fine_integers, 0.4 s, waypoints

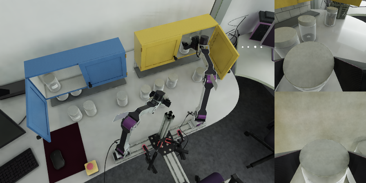R 579 -492 269, 94 7 -33, 8 -100 0, 77. L 260 -137 122, 44 -70 -57, -84 -54 0, 75. Camera -294 315 1273, 49 -21 -85, -38 -92 1
57944,-49175,26947,-25279,-1046,-17896,7682,25988,-13678,12248,21412,-11711,11255,7538

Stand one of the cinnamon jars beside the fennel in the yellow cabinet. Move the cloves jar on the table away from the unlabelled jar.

61496,-49166,25171,-25272,-917,-17857,3681,25754,-16591,9914,21010,-12410,10934,3509
